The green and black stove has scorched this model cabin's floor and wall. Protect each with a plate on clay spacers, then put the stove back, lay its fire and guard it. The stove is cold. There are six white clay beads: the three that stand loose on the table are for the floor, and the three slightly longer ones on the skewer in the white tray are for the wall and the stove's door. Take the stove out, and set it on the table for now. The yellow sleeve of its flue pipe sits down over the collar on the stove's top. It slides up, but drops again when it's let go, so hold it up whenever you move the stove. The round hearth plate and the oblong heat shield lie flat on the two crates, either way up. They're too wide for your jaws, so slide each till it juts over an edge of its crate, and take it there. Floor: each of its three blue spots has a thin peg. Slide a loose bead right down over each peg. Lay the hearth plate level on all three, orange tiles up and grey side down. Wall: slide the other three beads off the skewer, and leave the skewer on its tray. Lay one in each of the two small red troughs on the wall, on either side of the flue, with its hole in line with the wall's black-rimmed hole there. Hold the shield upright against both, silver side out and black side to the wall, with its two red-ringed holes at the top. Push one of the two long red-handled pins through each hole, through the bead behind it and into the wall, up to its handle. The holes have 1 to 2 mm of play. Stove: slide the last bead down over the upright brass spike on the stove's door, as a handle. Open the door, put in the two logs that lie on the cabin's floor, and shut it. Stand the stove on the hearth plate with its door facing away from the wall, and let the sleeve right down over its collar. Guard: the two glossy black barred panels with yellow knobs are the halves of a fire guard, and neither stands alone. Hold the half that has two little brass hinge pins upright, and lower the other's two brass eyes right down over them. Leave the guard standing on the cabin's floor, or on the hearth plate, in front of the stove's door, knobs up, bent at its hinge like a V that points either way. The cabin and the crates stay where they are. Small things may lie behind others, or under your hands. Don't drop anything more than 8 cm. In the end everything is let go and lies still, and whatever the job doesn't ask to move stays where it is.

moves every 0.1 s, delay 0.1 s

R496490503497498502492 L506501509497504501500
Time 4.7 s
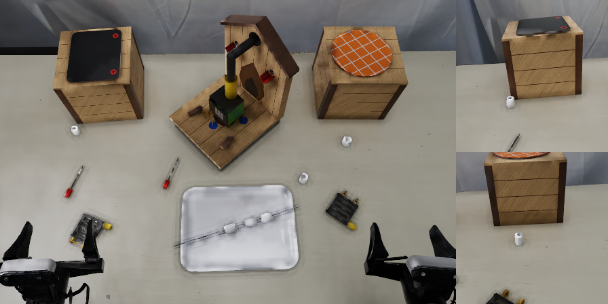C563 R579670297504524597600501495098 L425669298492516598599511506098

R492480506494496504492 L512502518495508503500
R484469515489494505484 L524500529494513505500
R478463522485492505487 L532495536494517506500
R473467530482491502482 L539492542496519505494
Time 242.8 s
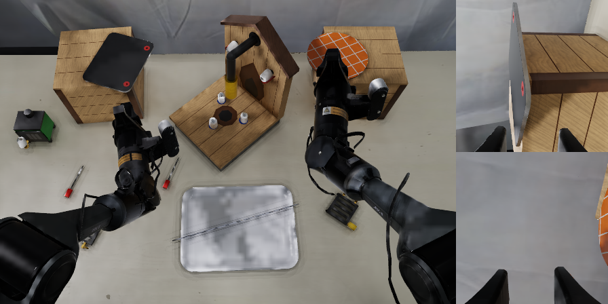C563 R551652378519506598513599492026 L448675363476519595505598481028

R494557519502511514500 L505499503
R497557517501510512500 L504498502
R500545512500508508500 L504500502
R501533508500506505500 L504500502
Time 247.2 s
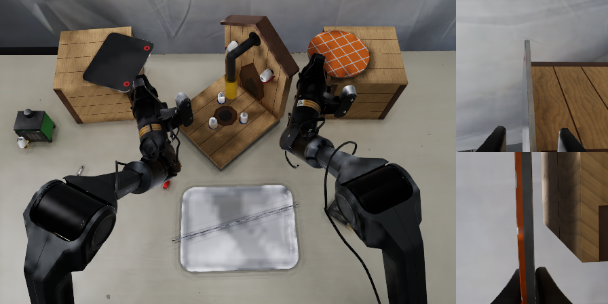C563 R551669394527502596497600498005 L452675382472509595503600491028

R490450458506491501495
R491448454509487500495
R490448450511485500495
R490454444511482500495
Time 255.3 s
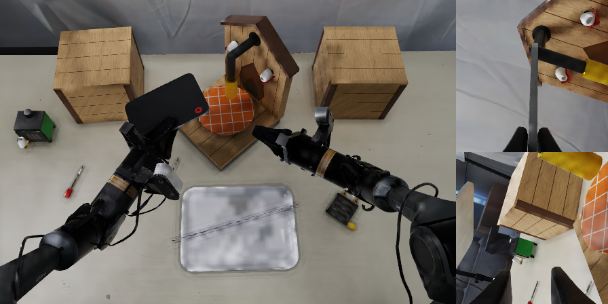C563 R516667345418515555538587532025 L478652338556497583526595486004

R512479474520496487500 L531499443493525497496
R512483475520496487500 L530501441492525499496
R511485476520496487500 L529502441492524501496
R510486476520497486500 L526503440492523503496
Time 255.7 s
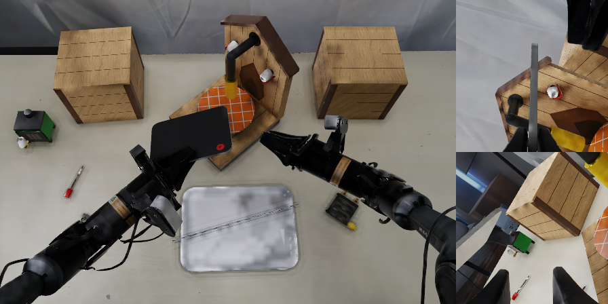C563 R519659337417512554546571554025 L488650320576500565523593472004

R510487475520497486500 L524503440491523505496
R509490476519497486500 L522503440492522507496
R509493477519497486500 L520502441492521509496
R508495478519497486505 L514499452495516509496
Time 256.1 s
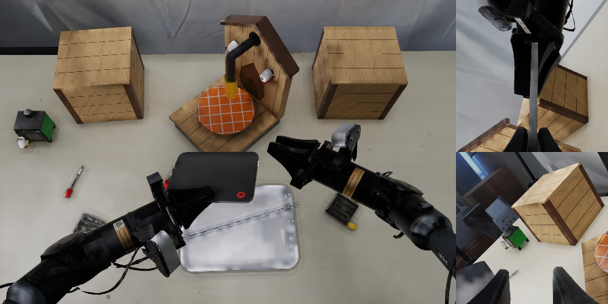C563 R522654330416511553551549570025 L496651301590510543509591460004

R507496478519497486505 L509495464497512508496
R506497479519497486500 L504495480499506504496
R506497479519497486500 L502497491499502502496
R506499480519497486500 L500498498
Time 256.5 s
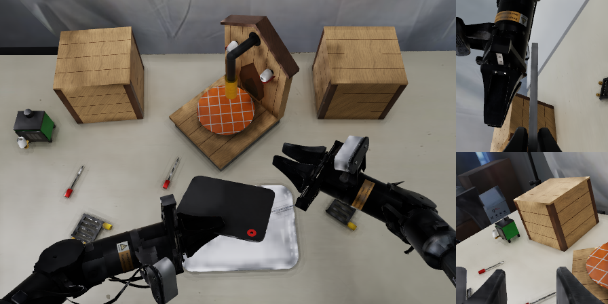C563 R523651324416511553553524581029 L498650292593517532498590457004

R505500480519497486500 L499498500
R504501481519497486500 L499497500
R504502481519497486500 L499497500
R503503482519496486500 L499497500
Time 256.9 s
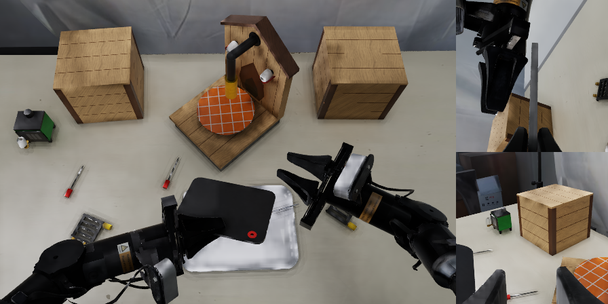C563 R524649318415511551551496586029 L498650292593518532498590456004

R503504483519496486500 L499497500
R502505484519496486500 L499497500
R502505484519496486500 L499497500
R502506485518496486500 L500497500
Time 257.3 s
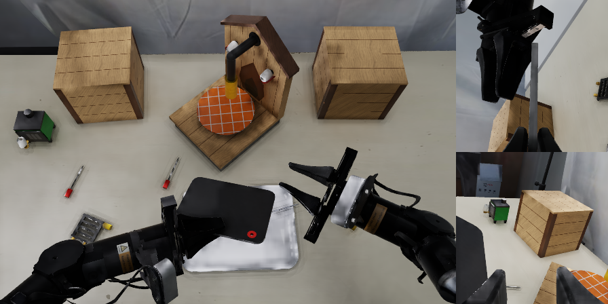C563 R525649312414511549544469584029 L498650292593517533498590456004

R501506486518496487500
R501507486518496487500
R500507486518496487500
R500508487518496487500
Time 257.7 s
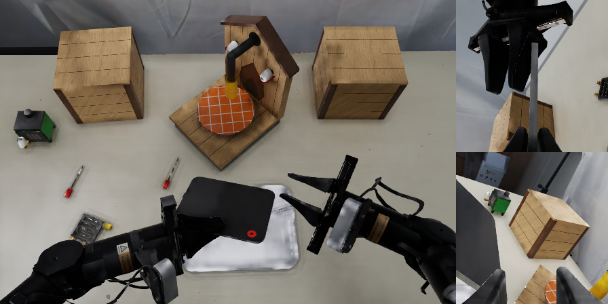C563 R524649308413512547533445577029 L498650292593517533498590457004

R499508487518495487500
R498509487519495487500
R498509487519494487500
R497510488518494487500
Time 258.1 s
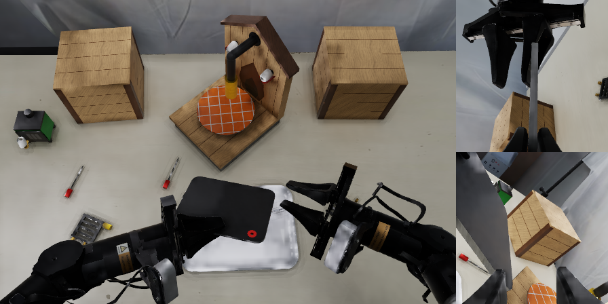C563 R524650305412513545520425562029 L498650292593517533498590457004

R496510488518494487500
R496510488516494488500
R497510490515495489500
R499509494509497493500
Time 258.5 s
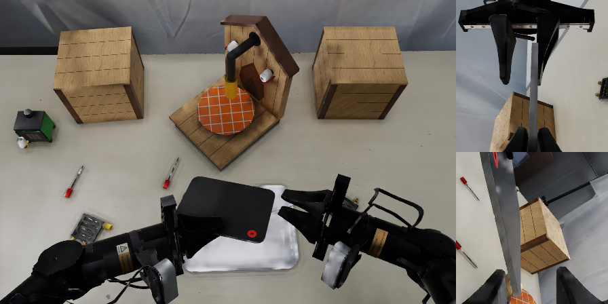C563 R522652301410515541506411545029 L498650292593517533498590457004

R500507496503499496500
R501506498
R501506498
R501506499
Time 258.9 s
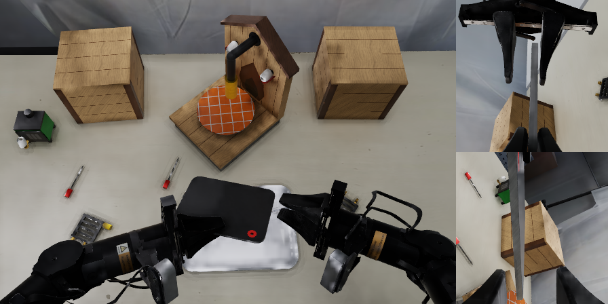C563 R522652301410516540503409541029 L498650292593517533498590457004

R501506499
R501506499
R501506499
R502506499
R502505499
R501503500
R501502500
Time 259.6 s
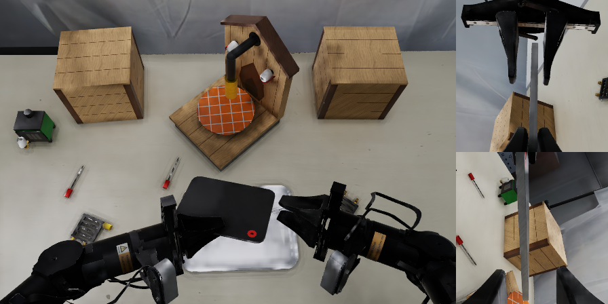C563 R522653300410517540502409542029 L498650292593517533498590457004

R501502500
R501502500
R501502500
R501502501
R502502501
R502502501
R501502501
R501502500
R501502500
R494504504
R486505507
R481506512
R480506516498503500500
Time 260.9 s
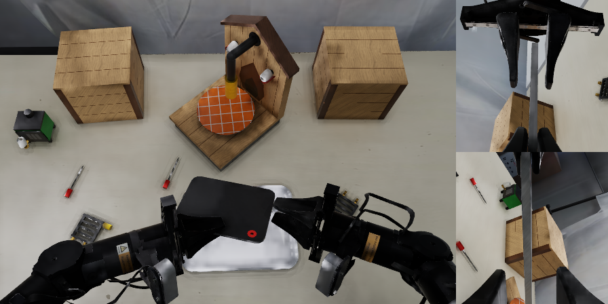C563 R518654300409517538501409542029 L498650292593517533498590457004

R484504516499503500500
R488502514499503501500
R492501512
R493499510
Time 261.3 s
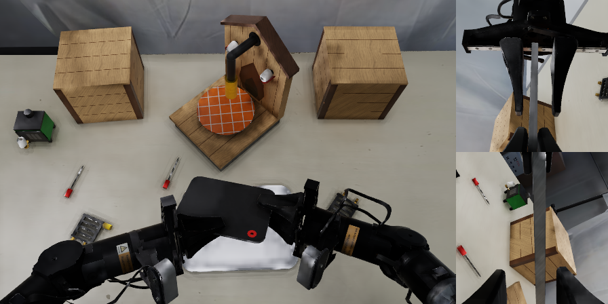C563 R513656303409518539501410544029 L498650292593517533498590457004

R496499509
R498499507
R500499506
R500499506
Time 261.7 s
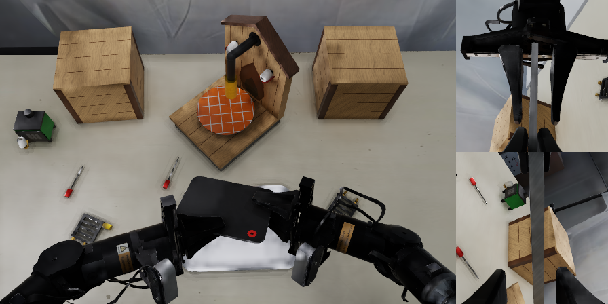C563 R512657303409517539502410544029 L498650292593517533498590457004

R501499506
R501499506
R500499506500502500470
R500498505500501500470
R500499505500502500484
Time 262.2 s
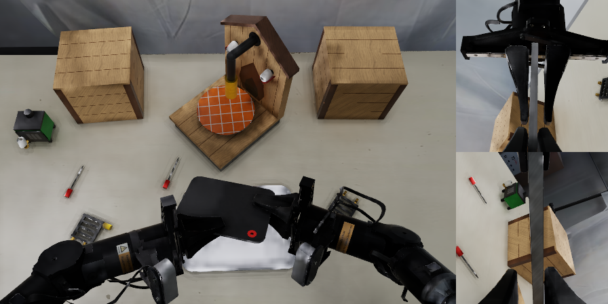C563 R512656304410517539502410543004 L498650292593518533498590457004

R501500504
R500501504
R501501505
R501501504
R501501504
R501501504
R501501504
R501501505
R501501504
R501501504
R501501504
R501501504
R501501504
R501501504
R501501504
R501501504
R500501503
R500501502
hold
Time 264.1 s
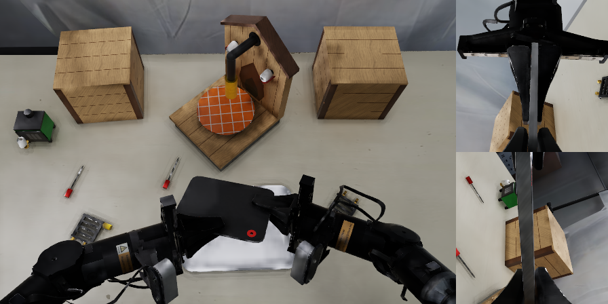C563 R511656304410517540502410543004 L498650292593518533498590457004

hold
L500500499500501500522
L500500499500501500522
L500501500500500500515
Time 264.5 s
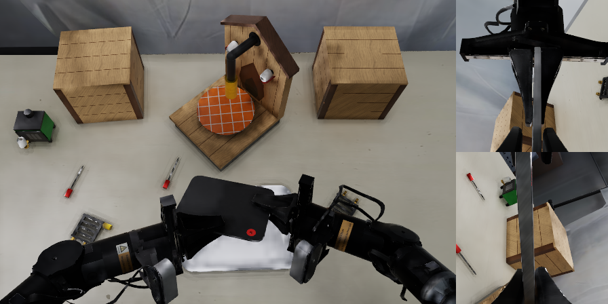C563 R512658305411520542501410544004 L498649292593516532499591458023

R498494496501498502496 L499504501
R498493496501497502496 L498505502
R498494496501498502496 L498506502
R498494496501498502496 L498506502
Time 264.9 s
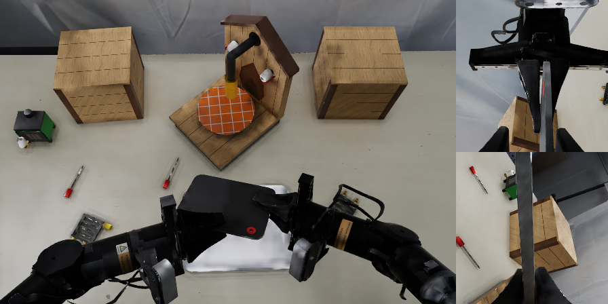C563 R512658306411520542501410544004 L498648291593516532499591457025

R498495496501498502496 L498506502
R498494496501498502496 L498506502
R498494496501498502496 L498506502
R498494496501498502496 L498506502
R501497504495501505496 L488504498
R503500512490505508496 L477502494
R506504520485508511496 L466502492498499502500
R508505525483510512496 L462504489497500502500
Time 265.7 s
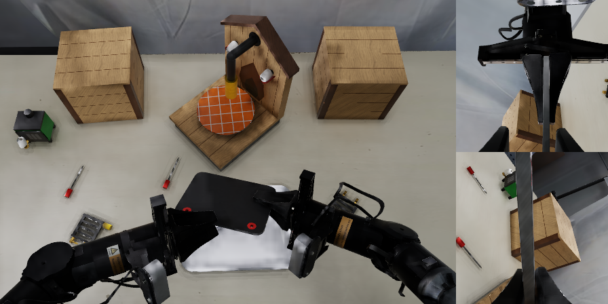C563 R513659309412519544507415552004 L492646292592515535501591459025

R509505527482511513496 L464513502492494502500
R509504527482512514496 L468521516488489503500
R509504527483512514496 L470527527486485502500
R510504528483513515496 L470530533485482502500
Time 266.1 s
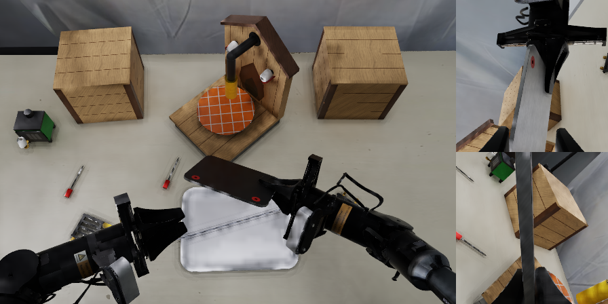C563 R516663318417520553525429566004 L480649296587519545505588454025

R511505529484513515496 L469534533484482501500
R511505529484513515496 L466535533484481501500
R512505529485513515496 L463537530483480501500
R512504529486513516496 L461537528483479501500
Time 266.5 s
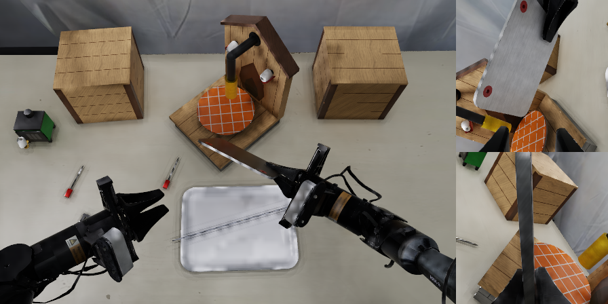C563 R520667328424520562545448573004 L470657307577526559515581443025

R512505530486513516496 L460539523483480500500
R512505530487513516496 L459539520483480499500
R512505530487513516496 L459540515483480498500
R513505530488514517496 L459540511483480498500
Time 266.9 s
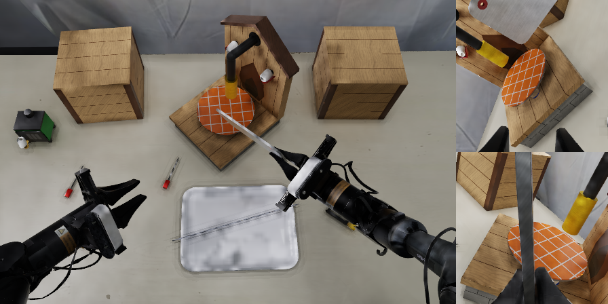C563 R524671338432521570563469571004 L457667315562536570530571437025

R513506530488514517496 L459540506483481497500
R513506530489514517496 L460540503483481496500
R512505528490513516496 L461540498483481495500
R511504525492512514496 L463541494482481495500
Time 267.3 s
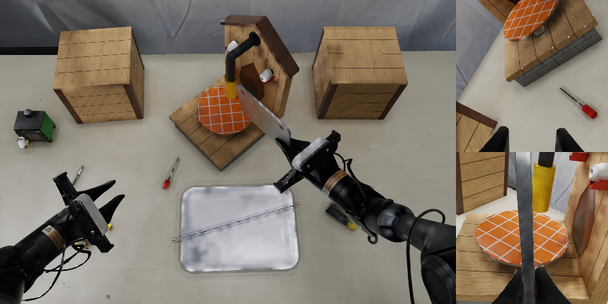C563 R528676347441522578578491562004 L443677318547545576547560435025

R507500516496507509496 L465540490483482494505
R504498508499503505496 L467540486483482493505
R501496502 L471539482483483491500
R501495501 L475539479484483490500
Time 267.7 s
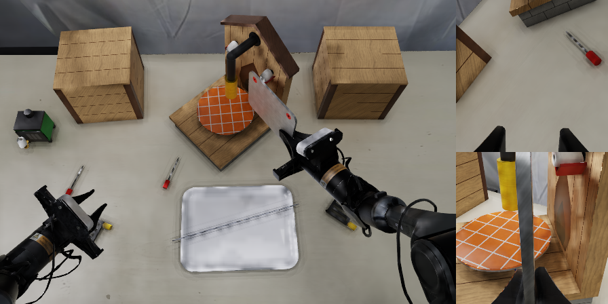C563 R529677351445523580582500557004 L431688315534555576565545439029

R500495501 L481536477485484488500
R500495501 L486534476486484486500
R500495500 L492528477489486484500
R500494500 L497524478491487482500
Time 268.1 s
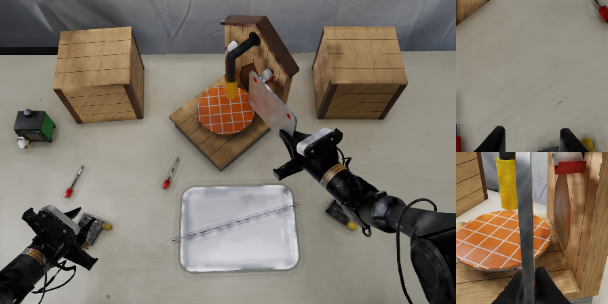C563 R529677351445523580582500557004 L423698309527561574582526449029

R500494501 L500514488497490480500
R500494500 L500505498502492479500
R500494500 L486500514506494481500
R500494500 L471498526509493484500
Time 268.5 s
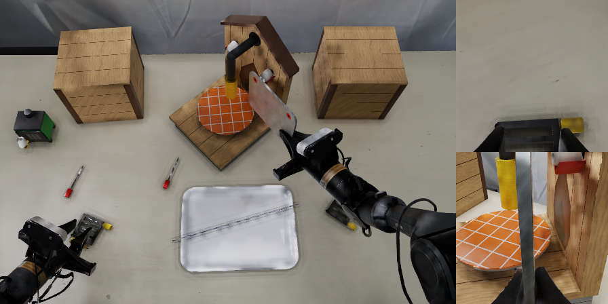C563 R529677351445523580582500557004 L421702308531556577591507459029

R500494500 L458503533508492490500
R500494500 L454508533506492493500
R500495500 L463510525504494495500
R500495500 L474510518502496496500
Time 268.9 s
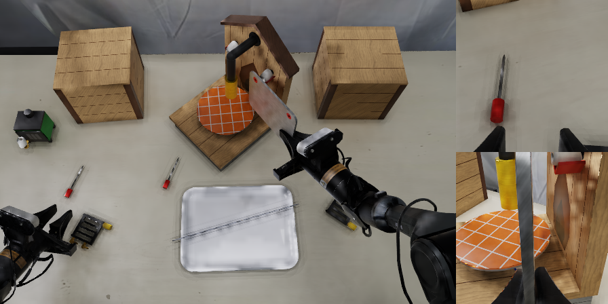C563 R529677351445522580583500556004 L405704318527548583595502468029

R500495500 L489506510501498497500
R499496500 L498503504
R499496500 L503501501
R499496500 L504501500
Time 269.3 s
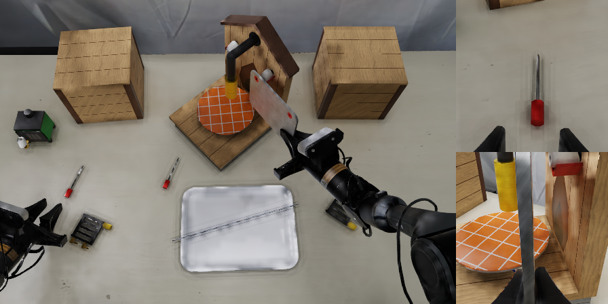C563 R530677351445522581583501556004 L401705320525548584596501471029

R499496500 L504501500
R499496500 L504501500
R499496500 L504501500
R499497499 L504501500
R499497499 L504500500
R499498499 L503500500
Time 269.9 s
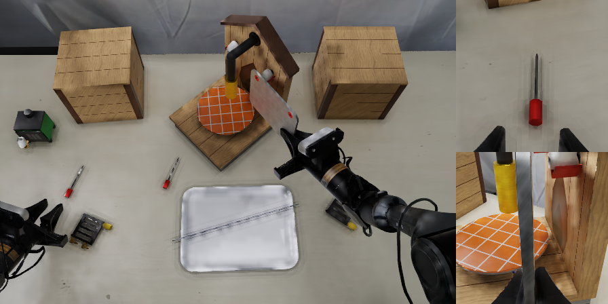C563 R530677352445521581583501556004 L402706320526547584596500470029

L503500500
L502500500
L502500500
L502500500
L502500500
L502500500
L502500500
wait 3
R495502507 L504505507
R490504515500498500496 L506510514
R485506522500497500496 L506515519
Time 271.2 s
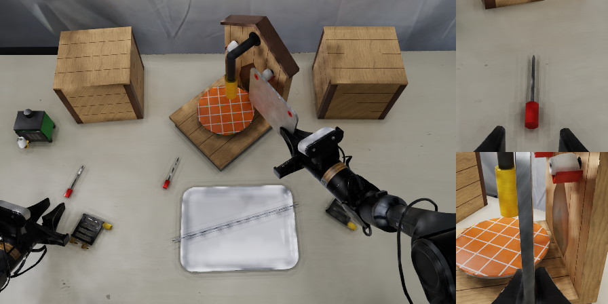C563 R528675353444519581582500557004 L403707322527547584595498470029

R484509526500496500496 L505516522
R483511526499496500496 L503513519
R483512526499496500496 L502509515
R483513525498496500496 L501506510
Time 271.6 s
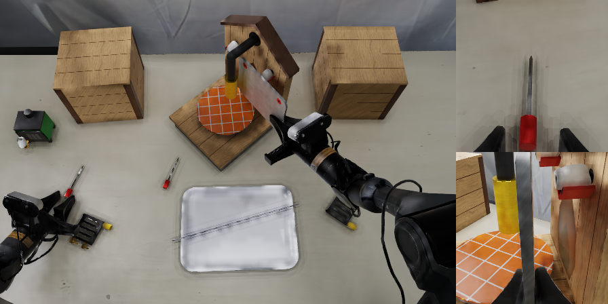C563 R523677362440517578580500561004 L405712329527547584595498470029

R484513524498496499496 L501505508
R486514523498496499496 L500503505
R487514523497496498496 L499501503
R488514522497496498496
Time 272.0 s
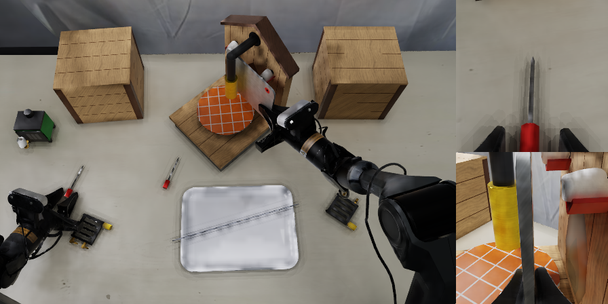C563 R517679370436516575576500565004 L405714330527547584596498471029

R489513522497497498496
R495513518498498499496
R501513515
R504512509
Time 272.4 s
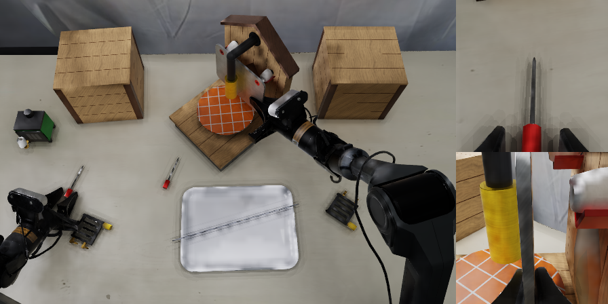C563 R514681375433517572573500568004 L405714330527547584596498470029

R504509506
R503506504
R503505503
R503505503
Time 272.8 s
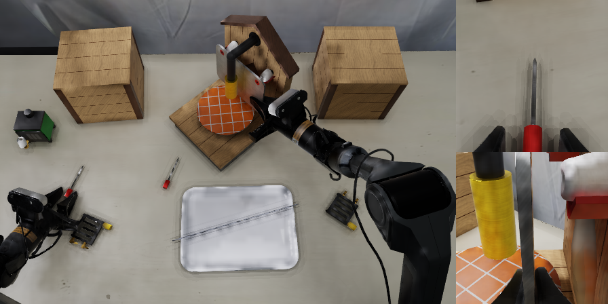C563 R514682376433518572573500568004 L405714331527547584595499470029

R503505503
R503505503
R503505503
R503505503
R503504503
R502503502
R501502501
R501502501
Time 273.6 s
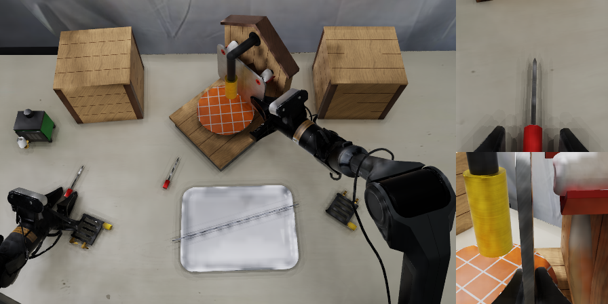C563 R515683376433518572574500568004 L405714331527547584595499470029

R501502501
R501502501
R501502500
R501502500
R501502500
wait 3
L500500500500500500470
L500500500500500500470
L500500500500500500484
L500500500500500500490
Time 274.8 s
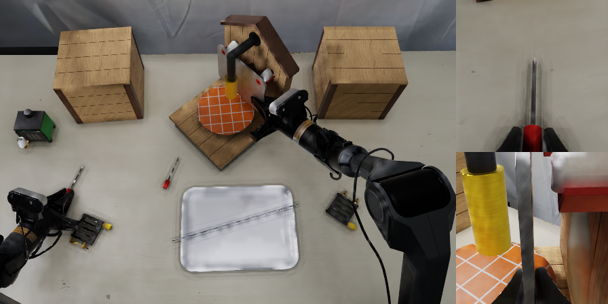C563 R515683377434519572574500568004 L405714331527547584595499470010

L500500500500500500490
L500500500500500500490
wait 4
L500489497
L500477495
L511466499501501503490
L524462501501502506490
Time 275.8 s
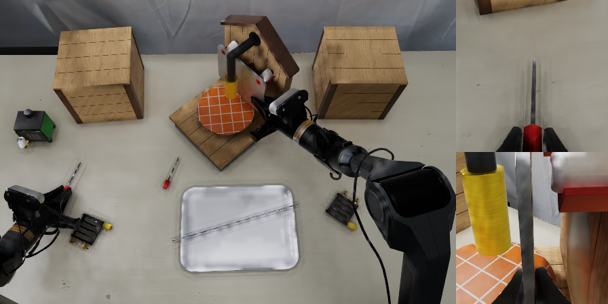C563 R515683377434519572574500568004 L405707331526545585595502470010

L540464506502502510490
L549466510503501513490
L549464509506498515490
L546461507508495517490
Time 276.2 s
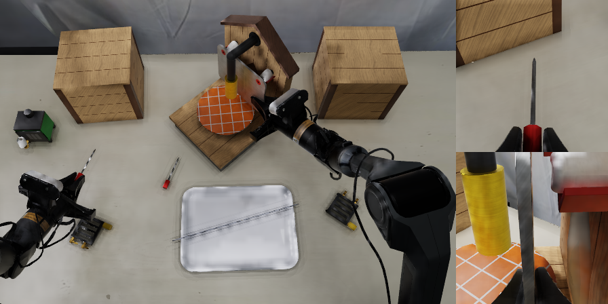C563 R515683377434519572574500568004 L422694335524545586592517465010

L541457506506490514490
L535457506504486510490
L521472501500488504490
R500501501 L527480506492492497490
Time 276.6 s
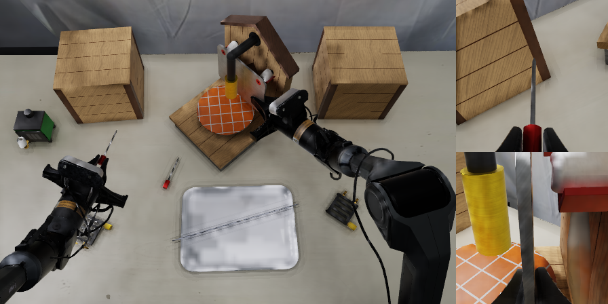C563 R515683377434519572574500568004 L435681338509541591591534475010

R501502502 L538482512486496492490
R502502502 L552483516483502489490
R502501503 L558485517482508487490
R501499502 L560487520484513486490
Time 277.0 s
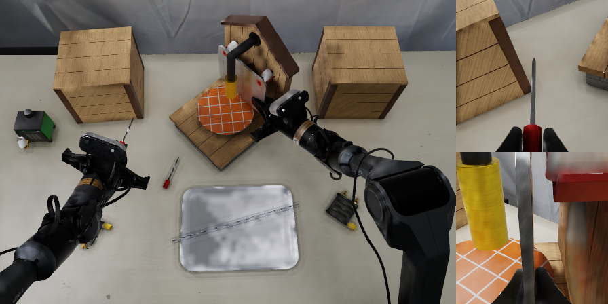C563 R516685377434520573574501567004 L449674344513553584593522472010

R499497502 L560489522485516487490
R498496501 L555489525489518489490
R498496501 L539491518494515492490
R498496501 L539488521497516491490
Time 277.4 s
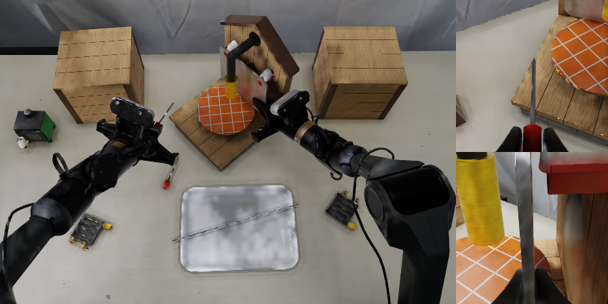C563 R516685377434520573574501567004 L467671353533560573589507454010

R498496501 L537485531499517490490
R498496501 L539482541502520489490
R498496501 L531484547505521490490
R498496501 L524487549508521490490
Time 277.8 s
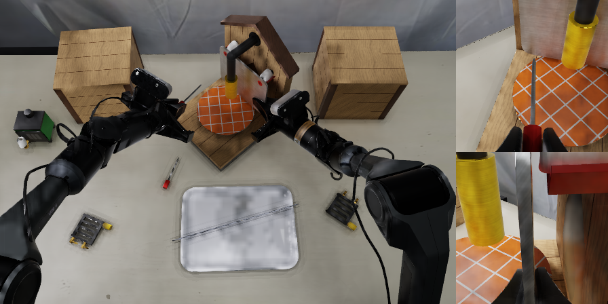C563 R516685377434520573574501567004 L477667367551555566579500439010

R499497501 L514491539508517492490
R499498500 L508493529507513494490
L505493514504508495490
L504492504502505496490
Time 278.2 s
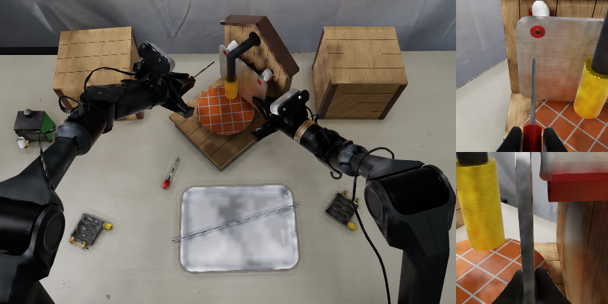C563 R516684377434519573574500567004 L480668379562548562570501428010

L504492498501503497490
L504492497501503497490
L504492497501503497490
L504492497500502497490
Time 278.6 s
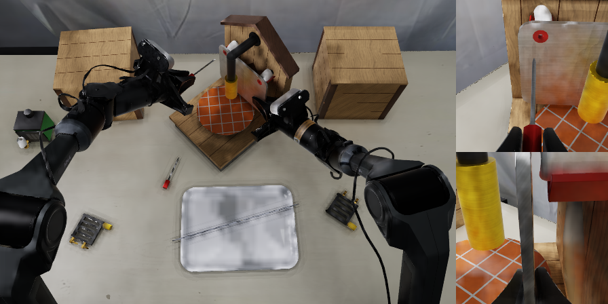C563 R516684377434519573574500567004 L480667379563547561569502428010

L504493497500502497490
L503493497500502497490
L503493498500502497490
L503493497500502497490
L503493497500502497490
L503493497500502497490
L503493497500502497490
L503493497500502497490
L503494498
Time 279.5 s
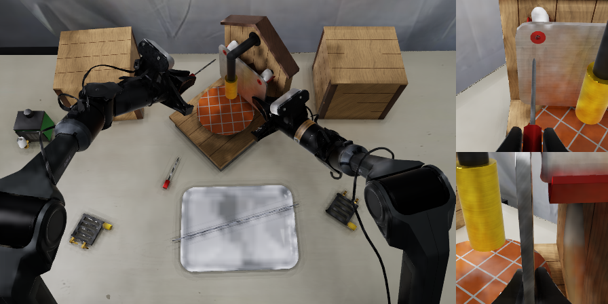C563 R516684377434519572574500567004 L480667379564547561568501427010

L502495499
L501496500
L500496500
L500497500
L500497500
L500498500
L500498499
L500498499
